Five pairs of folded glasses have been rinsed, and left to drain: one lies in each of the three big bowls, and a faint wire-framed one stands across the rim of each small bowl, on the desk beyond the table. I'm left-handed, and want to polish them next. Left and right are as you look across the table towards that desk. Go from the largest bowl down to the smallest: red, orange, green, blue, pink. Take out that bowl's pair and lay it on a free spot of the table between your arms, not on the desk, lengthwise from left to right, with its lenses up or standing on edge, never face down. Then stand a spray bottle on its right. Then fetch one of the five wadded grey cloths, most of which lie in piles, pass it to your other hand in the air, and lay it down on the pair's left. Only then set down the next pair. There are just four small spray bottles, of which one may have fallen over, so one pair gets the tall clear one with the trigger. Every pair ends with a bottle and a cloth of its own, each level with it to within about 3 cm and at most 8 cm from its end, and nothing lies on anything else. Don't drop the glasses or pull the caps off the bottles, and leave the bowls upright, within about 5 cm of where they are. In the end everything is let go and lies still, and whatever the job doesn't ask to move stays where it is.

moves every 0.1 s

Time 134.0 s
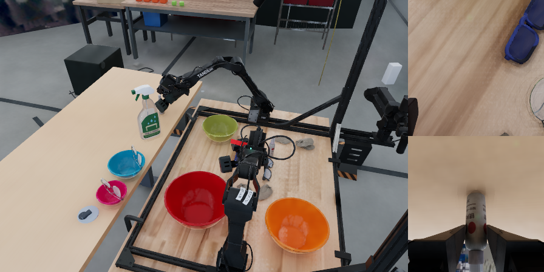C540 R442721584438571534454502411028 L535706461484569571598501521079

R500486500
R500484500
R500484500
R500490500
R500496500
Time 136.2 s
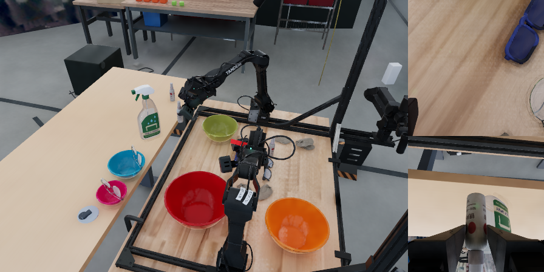C540 R476704538431572512484501401028 L535706461484569571598501521079

R591494445500482499500
R594498457500481500500
R593503471500480500500
R588507483500481500500
R581512494501481500500
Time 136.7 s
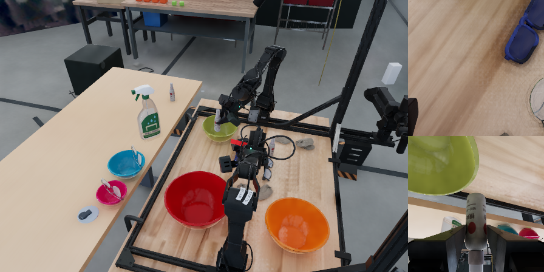C540 R521704521431571489517501401028 L535706461484569571598501521079

R572515502501482500500
R561517508500484501500
R551518511500485501500
R540518512500488500500
R530515511500490500500
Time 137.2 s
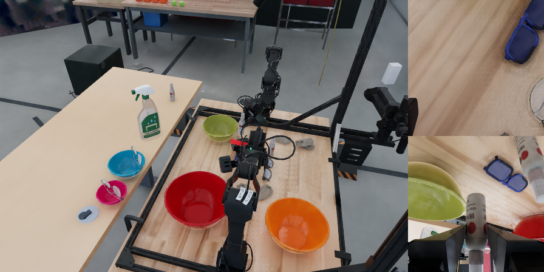C540 R547712525435571471542502409028 L535706461484569571598501521079

R521512508500492501500
R512508505500495501500
R504503502
hold
hold
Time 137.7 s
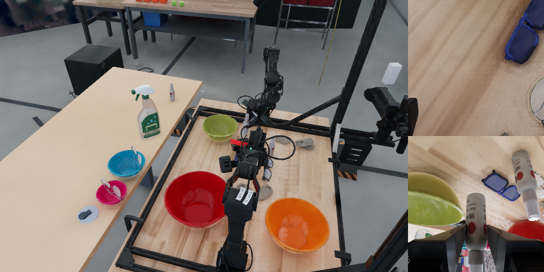C540 R551714527436570468547502412028 L535706461484569571598501521079

hold
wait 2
R500506500
R500512500
R500515500
R500515500
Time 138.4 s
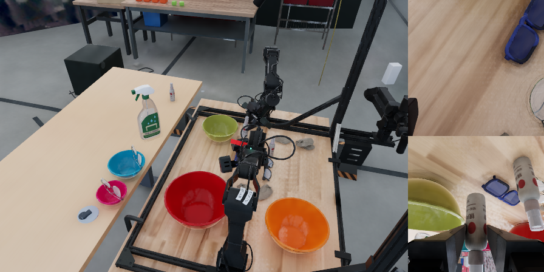C540 R551718527436570467547501412028 L535706461484569571598501521079

R500516500
R500513500
R500512500
R500513500
R500515500
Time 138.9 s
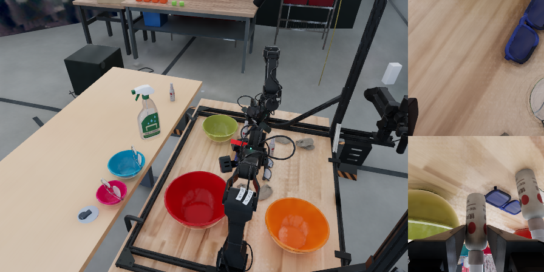C540 R552725527437570467547502412028 L535706461484569571598501521079

R500515500
R500515500
R500512500
R500510500
R500509500
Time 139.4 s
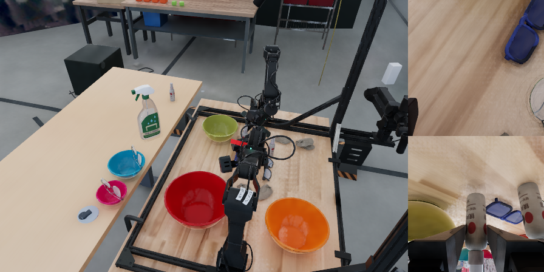C540 R552731527437570467547502412028 L535706461484569571598501521079

R500507500
R500505500
R500503500501500500526
R500501500501500500526
R500500501500501500518
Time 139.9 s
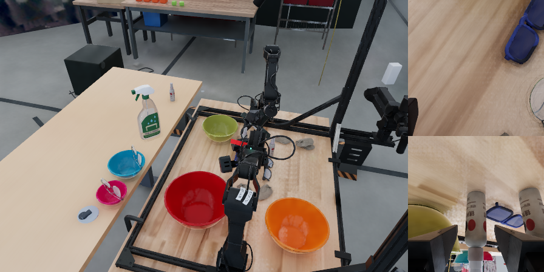C540 R552733527437570468547502412051 L535706461484569571598501521079

hold
hold
hold
hold
R502498502
R504495502
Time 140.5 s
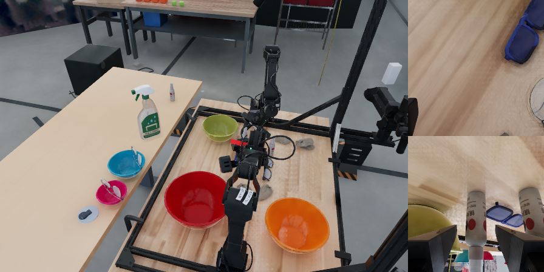C540 R552732528436570468547502412053 L535706461484569571598501521079

R506491503
R506489504
R507487504
R507487504
R507487504
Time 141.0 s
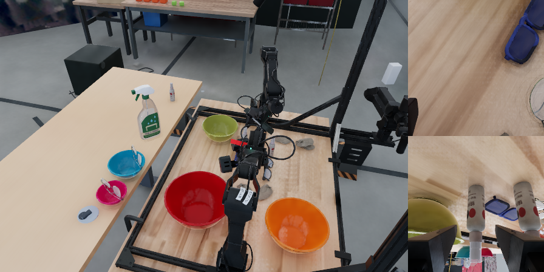C540 R555726529436570468547502412053 L535706461484569571598501521079

R506487504
R505489503
R504489502500500499527
R503487501500500499527
R502485501500500500517
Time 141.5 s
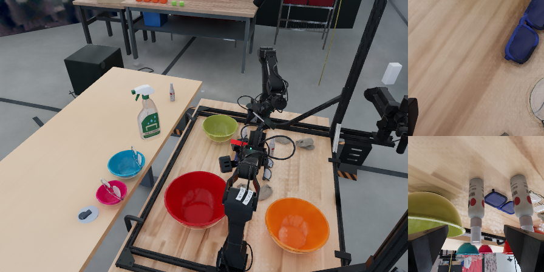C540 R558720530437570468547502412077 L535706461484569571598501521079

R502485502
R502485502
R502485501
R502487501
R501494501
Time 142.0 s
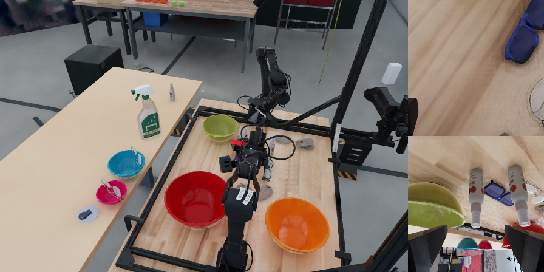C540 R559714531437570468547502412079 L535706461484569571598501521079

hold
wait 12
R501500499502498500500
R503501498504496499500
R505503498506493499500
R507504497507491499500
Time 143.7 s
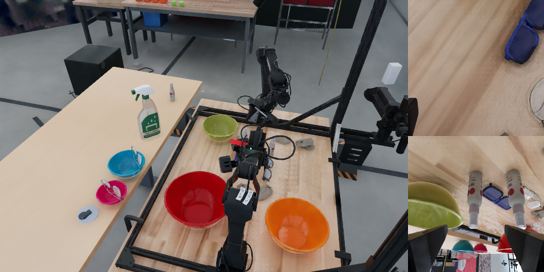C540 R560714530439573468552506415079 L535706461484569571598501521079

R508504497509489499500
R510505497510487499500
R512506496512485498500
R514506496513483498500
R515506496513481498500
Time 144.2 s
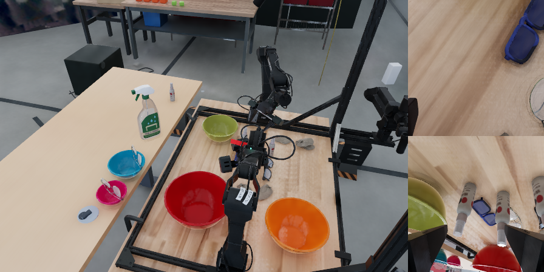C540 R565717529450581469572519433079 L535706461484569571598501521079

R516507496514479497500
R517507496514477496500
R519506497514476496500
R520506497514475496500
R521506497513473496500
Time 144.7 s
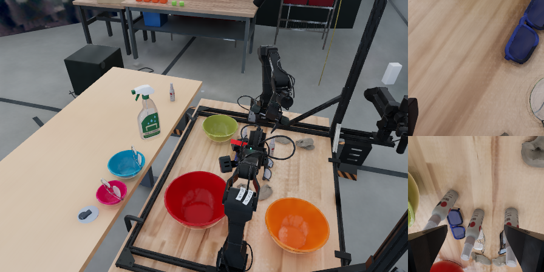C540 R574720528468591473593524472079 L535706461484569571598501521079

R522506498513472495500
R523505498512471495500
R524504499512470494500
R525503499510469493500
R525503499509469492500
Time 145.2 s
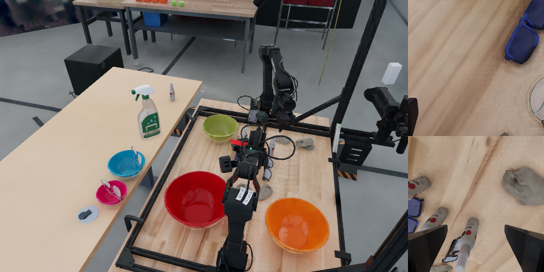C540 R585722528490598481596514525079 L535706461484569571598501521079

R525502499508469492500
R526501500507468491500
R526500500506468490500
R525499500504469490500
R524498500502470489500
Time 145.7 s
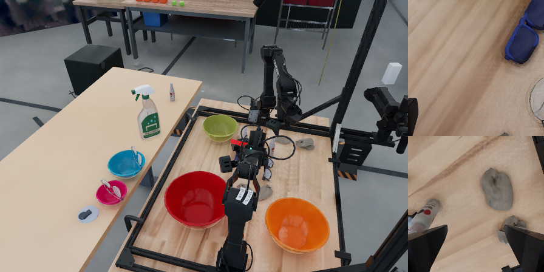C540 R596722527514599493570495571079 L535706461484569571598501521079

R524498501502471489500
R524497501501472488500
R523495500499473488500
R522495500498475487500
R521494500498476487500
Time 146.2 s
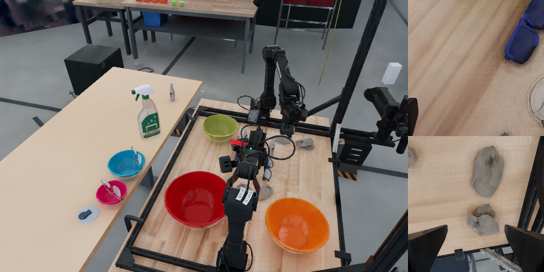C540 R607720527536593504529485595079 L535706461484569571598501521079

R520494500497477488500
R519494500496479488500
R517494500496481488500
R516494499496482488500
R515494499496484489500
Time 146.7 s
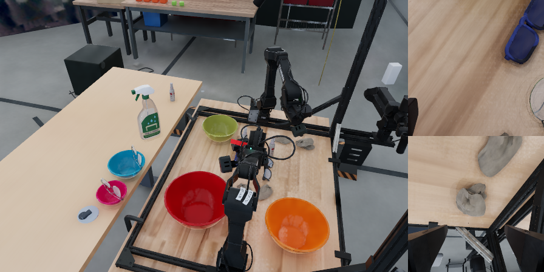C540 R615718526551585513492489599079 L535706461484569571598501521079

R513494499496486490500
R511495499496488491500
R510495499496490492500
R508496499496492493500
R507496500497494495500
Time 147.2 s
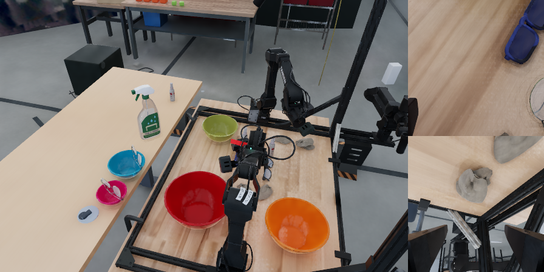C540 R620716525560578518474497597079 L535706461484569571598501521079

R505497500498495496500
R503498499499497498500
hold
hold
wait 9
R499506500
